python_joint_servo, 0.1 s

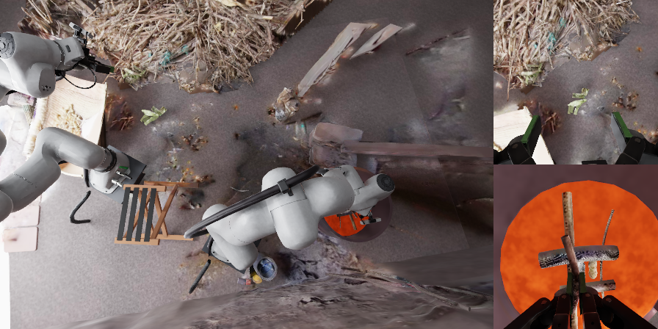R joints -24 24 -23 -120 -4 141 98, 373 -806 246, -16 -12 -98, -66 75 2, 10. L joints 4 -63 6 -161 2 127 10, 353 412 561, 50 0 -87, -1 -100 -1, 91. Camera 91 -384 1424, 19 10 -98, 47 -88 0
right.servo_j([-0.425, 0.419, -0.396, -2.089, -0.061, 2.456, 1.707])
right.gripper.move(0.010)
left.servo_j([0.073, -1.096, 0.100, -2.803, 0.031, 2.225, 0.179])
left.gripper.move(0.091)

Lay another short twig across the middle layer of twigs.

right.servo_j([-0.438, 0.445, -0.384, -2.075, -0.049, 2.481, 1.696])
right.gripper.move(0.000)
